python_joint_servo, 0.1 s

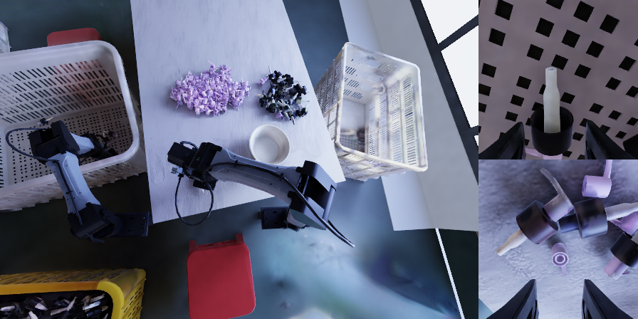R joints 65 107 78 -61 2 -11, 151 -3 482, 3 0 -100, 97 -24 3, 33. L joints 33 184 103 -9 0 -9, 319 517 42, -1 0 -100, 67 -75 0, 44. Camera 29 -15 1157, 26 -15 -95, -4 -99 14
right.servo_j([1.126, 1.866, 1.365, -1.064, 0.027, -0.199])
right.gripper.move(0.033)
left.servo_j([0.574, 3.214, 1.803, -0.165, 0.000, -0.157])
left.gripper.move(0.044)

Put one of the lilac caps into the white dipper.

right.servo_j([1.126, 1.902, 1.315, -0.974, 0.035, -0.208])
right.gripper.move(0.032)
left.gripper.move(0.045)
